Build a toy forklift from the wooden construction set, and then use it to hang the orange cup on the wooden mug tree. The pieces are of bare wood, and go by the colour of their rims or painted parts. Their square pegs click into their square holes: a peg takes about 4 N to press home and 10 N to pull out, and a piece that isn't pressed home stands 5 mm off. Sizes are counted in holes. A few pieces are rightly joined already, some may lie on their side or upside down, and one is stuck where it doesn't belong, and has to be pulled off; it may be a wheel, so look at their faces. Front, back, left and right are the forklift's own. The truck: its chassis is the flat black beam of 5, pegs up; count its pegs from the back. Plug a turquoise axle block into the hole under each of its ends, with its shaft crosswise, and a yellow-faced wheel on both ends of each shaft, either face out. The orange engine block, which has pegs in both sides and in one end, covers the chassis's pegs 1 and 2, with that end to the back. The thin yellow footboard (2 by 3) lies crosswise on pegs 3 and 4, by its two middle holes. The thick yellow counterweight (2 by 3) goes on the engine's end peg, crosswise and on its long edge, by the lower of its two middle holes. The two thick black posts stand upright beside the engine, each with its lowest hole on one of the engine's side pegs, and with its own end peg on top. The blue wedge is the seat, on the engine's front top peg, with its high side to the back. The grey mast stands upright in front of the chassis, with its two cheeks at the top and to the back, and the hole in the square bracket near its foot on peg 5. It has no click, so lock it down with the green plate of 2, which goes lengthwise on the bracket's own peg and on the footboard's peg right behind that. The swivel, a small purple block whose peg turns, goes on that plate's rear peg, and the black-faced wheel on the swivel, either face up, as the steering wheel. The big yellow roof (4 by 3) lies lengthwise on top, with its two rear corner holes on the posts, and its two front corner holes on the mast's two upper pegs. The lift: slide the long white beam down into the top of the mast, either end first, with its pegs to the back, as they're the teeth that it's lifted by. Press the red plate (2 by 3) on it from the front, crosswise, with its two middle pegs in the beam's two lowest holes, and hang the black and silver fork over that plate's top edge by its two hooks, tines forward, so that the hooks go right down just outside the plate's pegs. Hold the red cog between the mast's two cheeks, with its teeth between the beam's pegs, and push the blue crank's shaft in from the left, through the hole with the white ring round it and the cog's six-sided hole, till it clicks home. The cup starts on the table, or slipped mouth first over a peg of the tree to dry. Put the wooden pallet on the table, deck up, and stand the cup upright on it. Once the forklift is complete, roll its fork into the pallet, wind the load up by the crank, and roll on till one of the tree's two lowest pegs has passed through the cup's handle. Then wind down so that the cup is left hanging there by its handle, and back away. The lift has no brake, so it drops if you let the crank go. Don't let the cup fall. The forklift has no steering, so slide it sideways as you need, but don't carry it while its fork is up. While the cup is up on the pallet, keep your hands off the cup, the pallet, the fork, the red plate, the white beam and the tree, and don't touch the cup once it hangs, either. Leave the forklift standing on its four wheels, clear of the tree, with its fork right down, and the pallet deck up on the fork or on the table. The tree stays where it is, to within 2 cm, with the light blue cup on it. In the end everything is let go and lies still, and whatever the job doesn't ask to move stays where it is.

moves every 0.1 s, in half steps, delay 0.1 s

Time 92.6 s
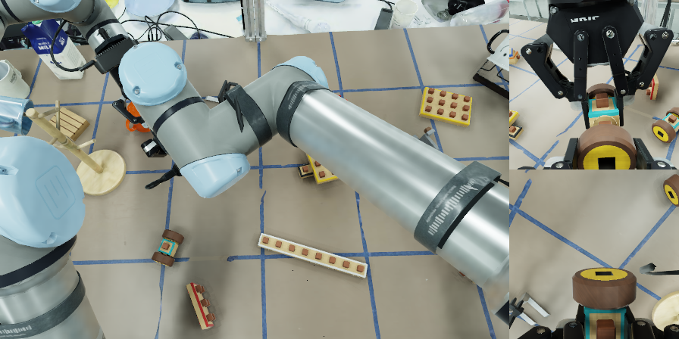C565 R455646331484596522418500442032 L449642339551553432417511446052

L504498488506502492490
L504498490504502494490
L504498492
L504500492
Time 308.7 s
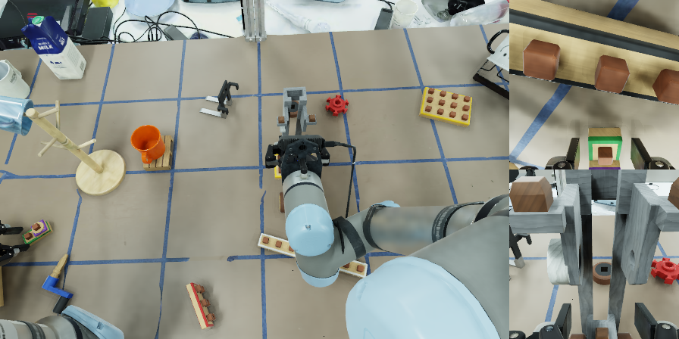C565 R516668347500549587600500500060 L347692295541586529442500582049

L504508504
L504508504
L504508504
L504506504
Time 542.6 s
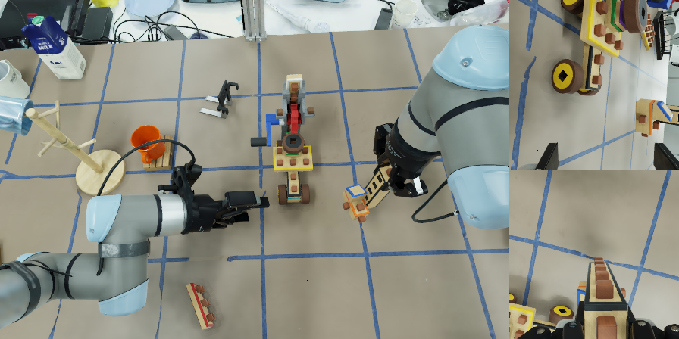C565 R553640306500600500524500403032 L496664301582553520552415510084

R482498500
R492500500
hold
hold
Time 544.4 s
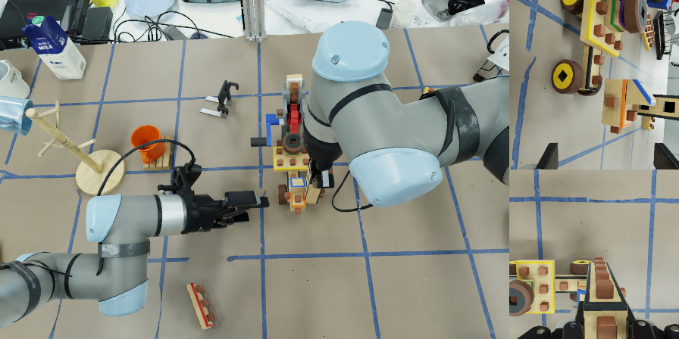C565 R523643311500600499501499400032 L496664301582553520552415510084

hold
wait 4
R500500508
R502500516
R502500522
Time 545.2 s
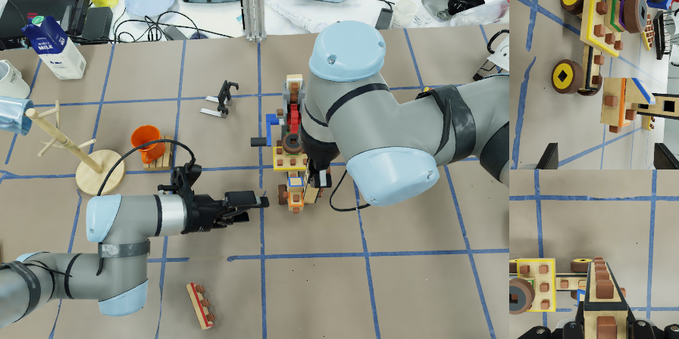C565 R522642312500600499501499400032 L496664301582553520552415510084

R502500526
R502500526
R500500526
R500502524
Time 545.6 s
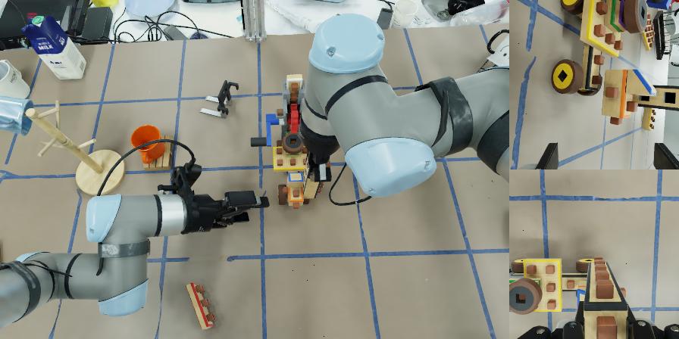C565 R522642315499600499501499400032 L496664301582553520552415510084

R500502520
R500502518
R502500516
R502500516
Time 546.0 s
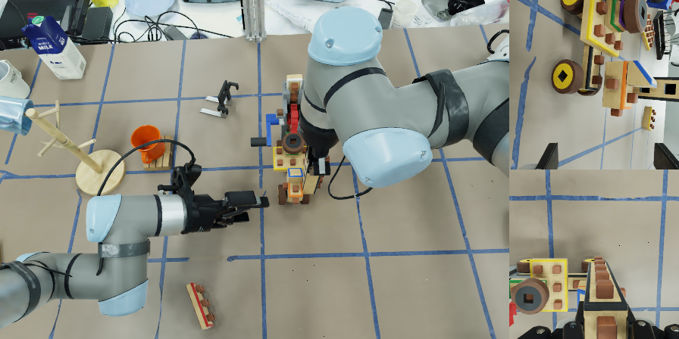C565 R522643317499600499501499400032 L496664301582553520552415510084

R502500514
R502500512
R500500512
R500500510
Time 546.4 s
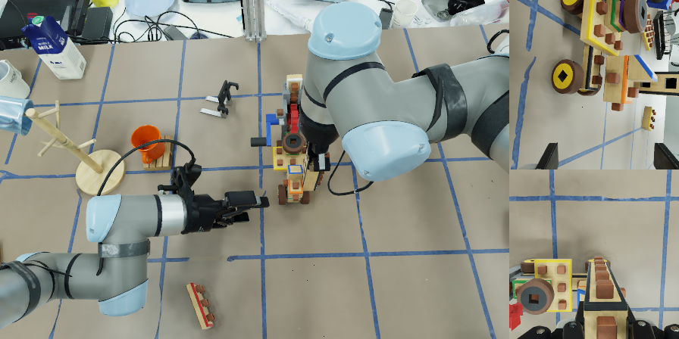C565 R522642319499600499501499400032 L496664301582553520552415510084

R500502510
R500502508
R502502508
R502500508
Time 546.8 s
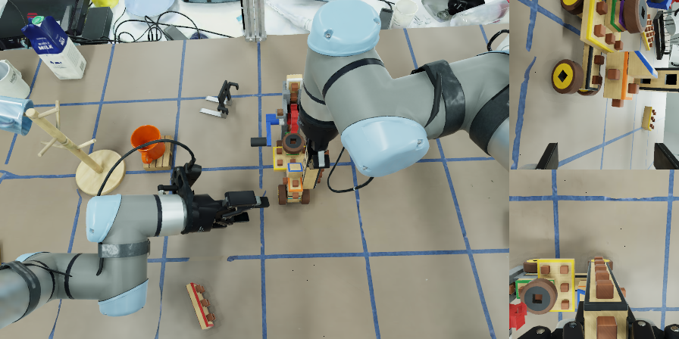C565 R522642320500600499501499400032 L496664301582553520552415510084

R502500508
R500500508
R500500508
R500500508
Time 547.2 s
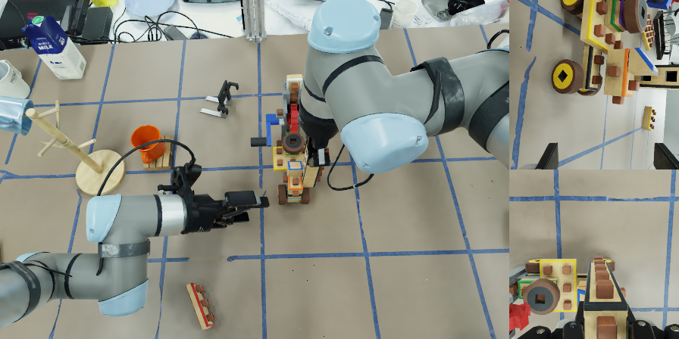C565 R522642321499600499501499400032 L496664301582553520552415510084

R500500508
R502502506
R502502504
hold
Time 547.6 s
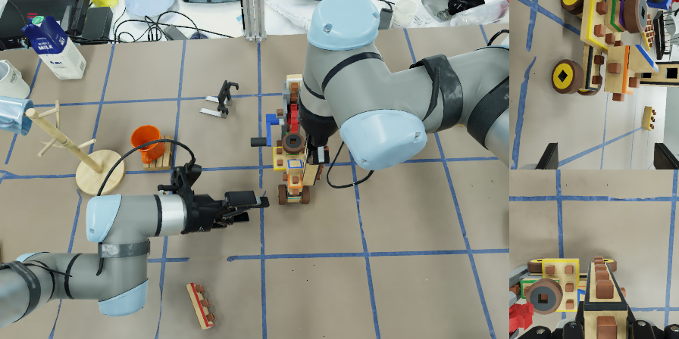C565 R522642322499600499501499400032 L496664301582553520552415510084

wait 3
R500506500
R500510500
R500514500
R500514498
R500514498
R500512498
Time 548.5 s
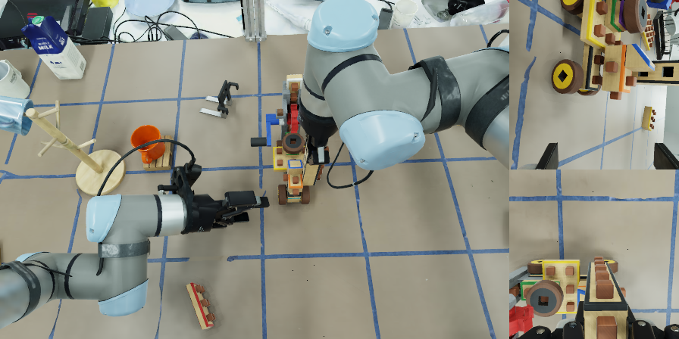C565 R522644323500600499501499400032 L496664301582553520552415510084

R500512498
R500512500
R500512500
R500512500
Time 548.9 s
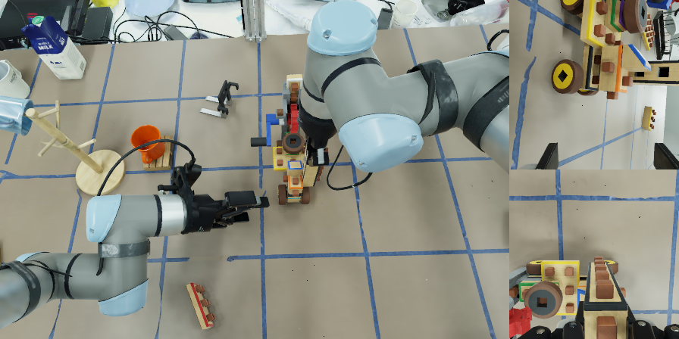C565 R522645323500600499501499400032 L496664301582553520552415510084

R500512498
R500512498
R500510498
R500510498
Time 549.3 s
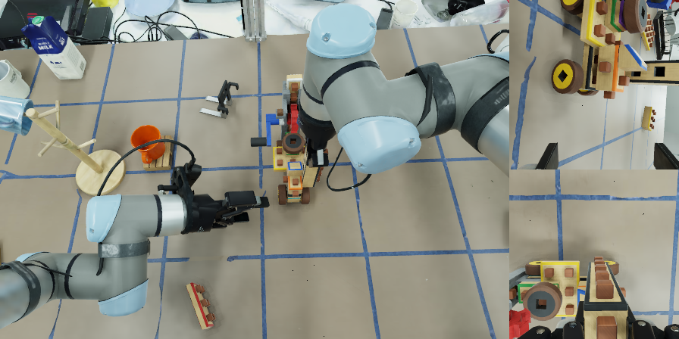C565 R522646323500600499501499400032 L496664301582553520552415510084

R500510498
R500508498
R500508498
R500508498
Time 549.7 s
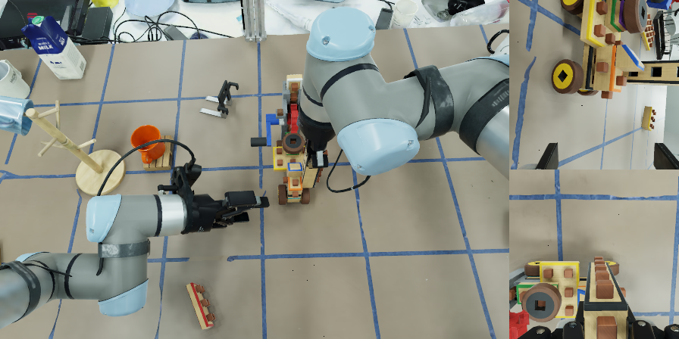C565 R522647323500600499501499400032 L496664301582553520552415510084

R500508498
R500508498
R500510498
R500508498
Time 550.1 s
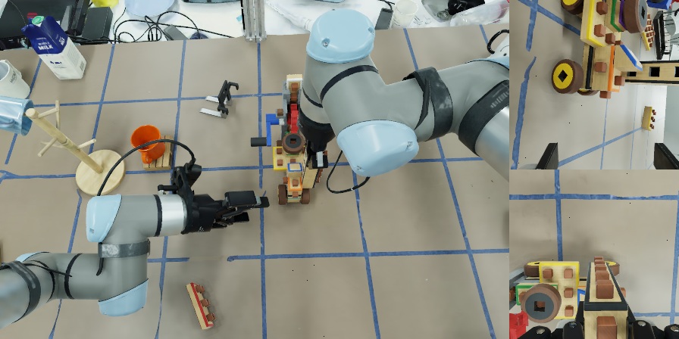C565 R522648323499600499501499400032 L496664301582553520552415510084

R500510498
R498510498
R498510498
R498510498
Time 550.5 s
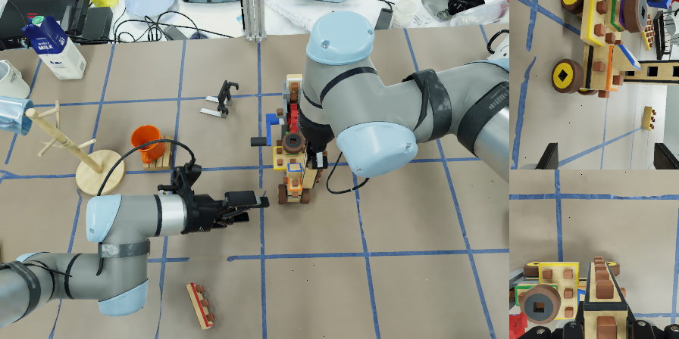C565 R522649323499600499501499400032 L496664301582553520552415510084

R500510498
R500508498
R500508496
R500508496
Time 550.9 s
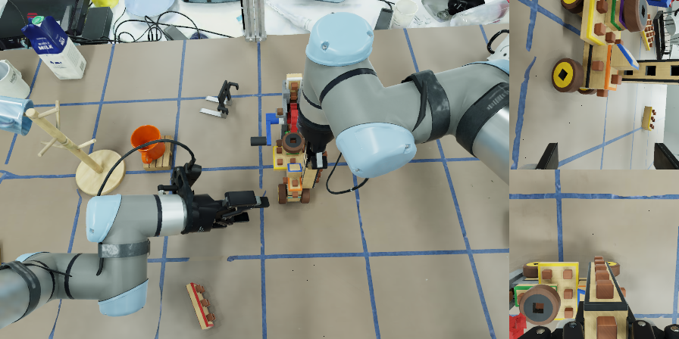C565 R522649323499600500501500400032 L496664301582553520552415510084

R500500500
R500500500500500500490
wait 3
R500500500500500500514
R500500500500500500512
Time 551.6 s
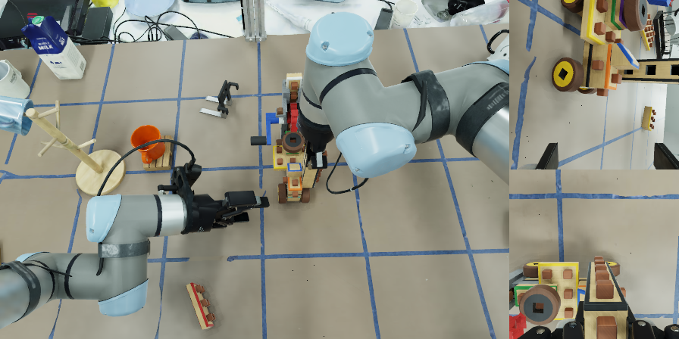C565 R522649323499600500501500400032 L496664301582553520552415510084

R500500500500500500512
R500500500500500500512
R500500500500500500512
hold
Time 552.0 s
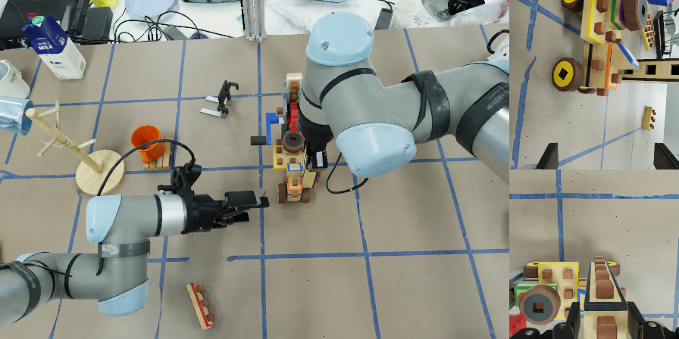C565 R522649323499600500501500400044 L496664301582553520552415510084

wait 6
R500456500
R500410500
R500412500
R500426500
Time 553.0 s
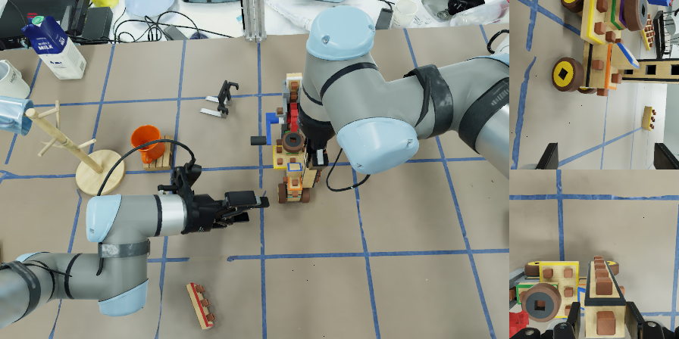C565 R522645323500600499501499400044 L496664301582553520552415510084

R500454498
R500474498
R500488500
hold
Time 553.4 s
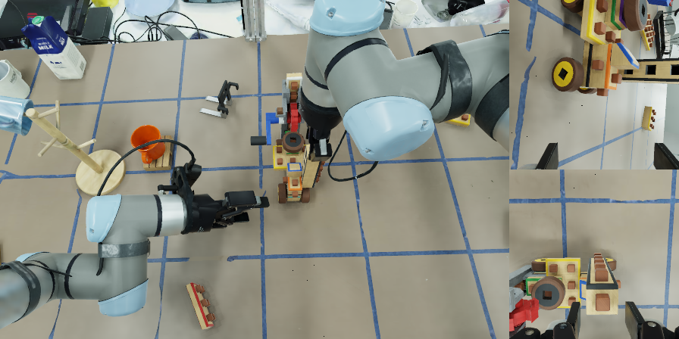C565 R522638323499600500501500400044 L496664301582553520552415510084

R500506500
R500508500
R500510500
R500508500
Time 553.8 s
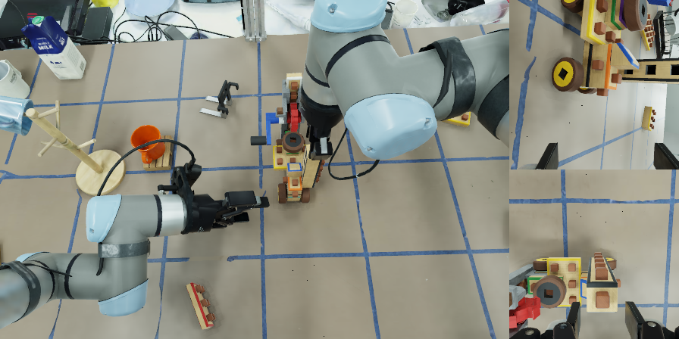C565 R522637323499600500501500400044 L496664301582553520552415510084

R500506500
R500504500
hold
hold
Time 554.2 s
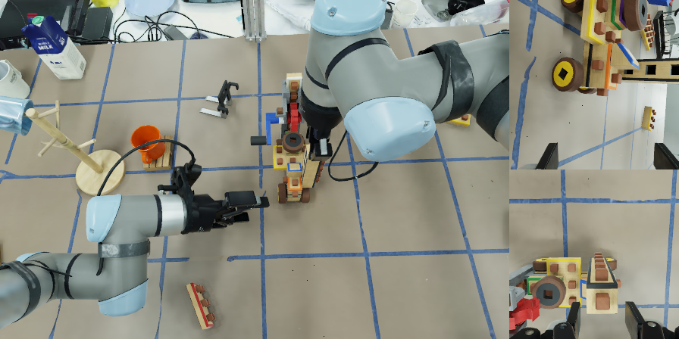C565 R522638323499600500501500400044 L496664301582553520552415510084

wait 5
L498502502498498500500
L494502504494496500500
L490504506490494500500
L486506510486490500500
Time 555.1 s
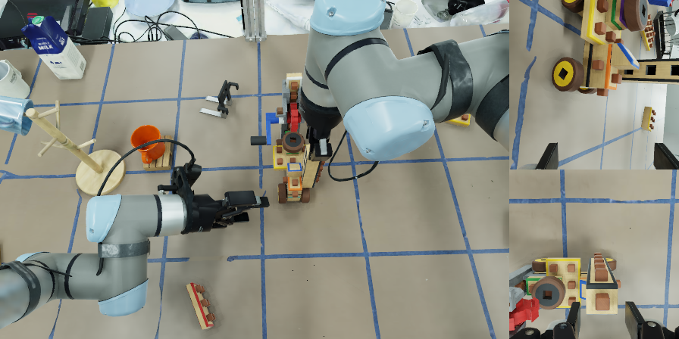C565 R522638323499600500501500400044 L496664301582553520552415511084

L480506514482486500500
L476506518480480500500
L470508520476476500500
L466510522472472500500
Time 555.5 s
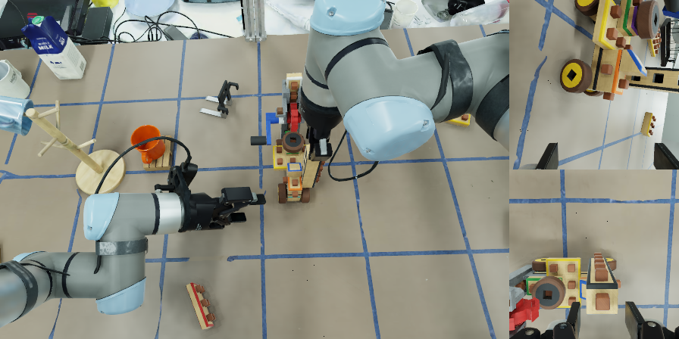C565 R522638323499600500501500400044 L494665303581555520551417520084

L460510524468470500500
L456512526464466500500
L452514528460462500500
L448514531458458500500
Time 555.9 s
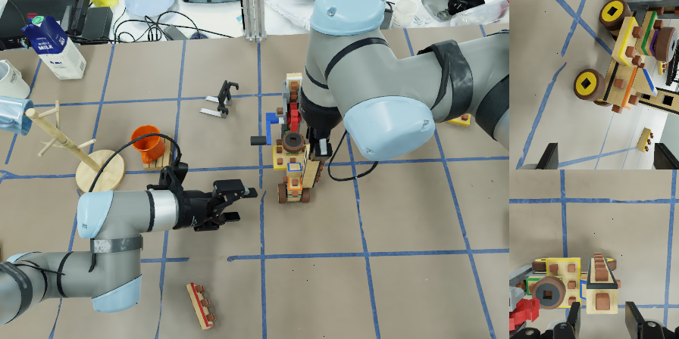C565 R522638323499600500501500400044 L489666305579558523548420537084

L442514531454456500500
L438514531452452498500
L434514531450448499500
L428516531448444499500
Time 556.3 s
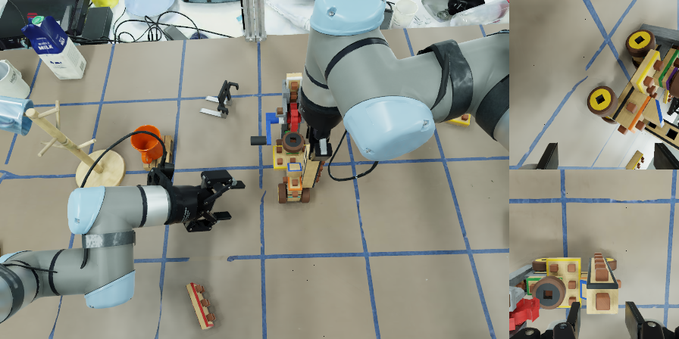C565 R522638323499600500501500400044 L483668309574562525539429559084

L424516531446442499500
L420516529444438497500
L416516527444434497500
L414516525442430495500
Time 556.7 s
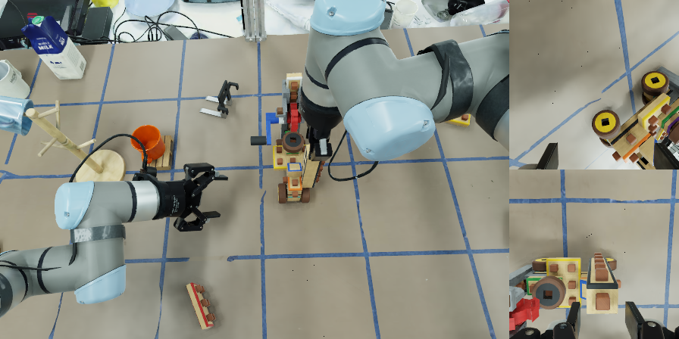C565 R522638323499600500501500400044 L474670312568568528522445581084

L410516523442428495500
L406516521440424495500
L404516519440422495500
L400514515440418493500
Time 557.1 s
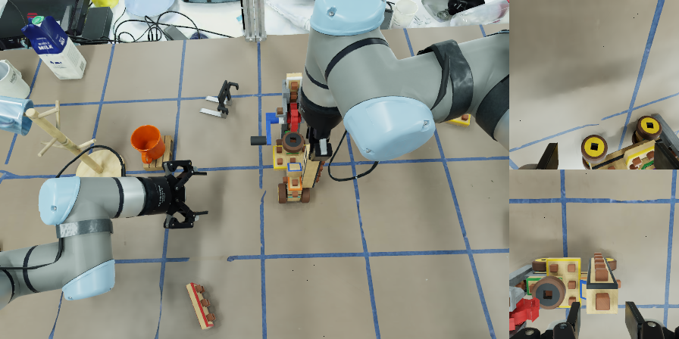C565 R522638323499600500501500400044 L463672315561573530494467594084

L398514513440416493500
L396514509440412493500
L394512505440410493500
L392512501442406493500
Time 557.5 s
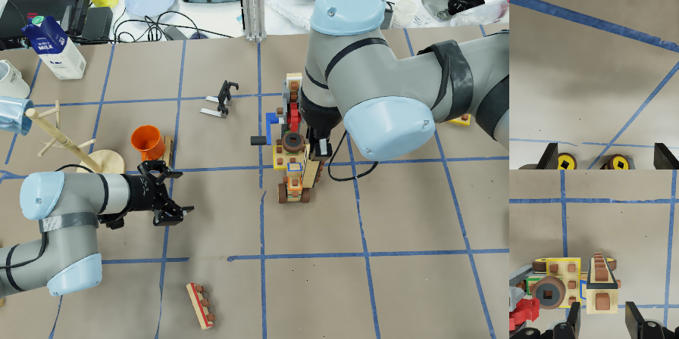C565 R522638323499600500501500400044 L451674316553579530461492592084

L392510495442404493500
L390510491444402493500
L390508487446400493500
L388506483446398493500
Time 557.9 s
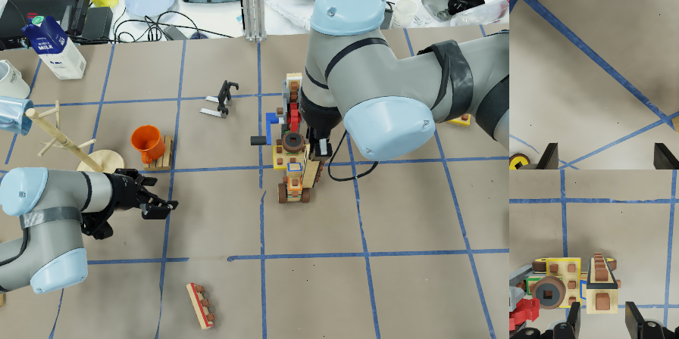C565 R522638323499600500501500400044 L439676316544585529428513568084

L388506479448398493500
L390504473448396493500
L390502469450394493500
L392500465452394494500
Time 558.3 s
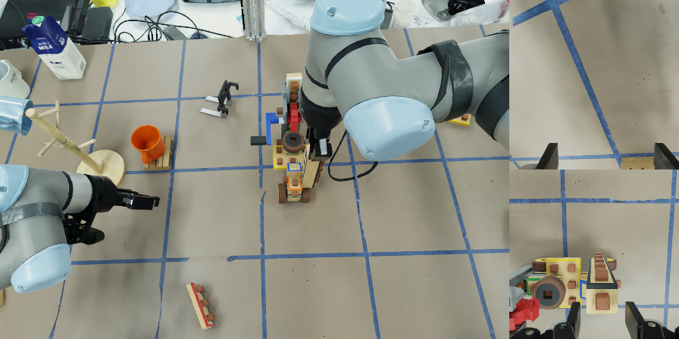C565 R522638323499600500501500400044 L425677314535590526408527528084

L394500461454392496500
L394498457456392496500
L396496453458392498500
L399494449458392498500
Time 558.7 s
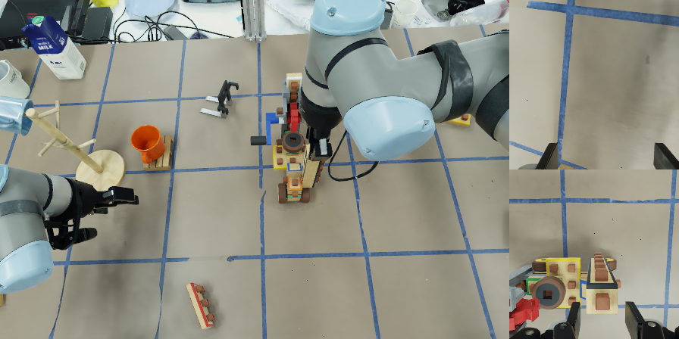C565 R522638323499600500501500400044 L413677309526594521407530480084

L401492445460392500500
L405492443462392500500
L407490439464392502500
L409488437464392504500
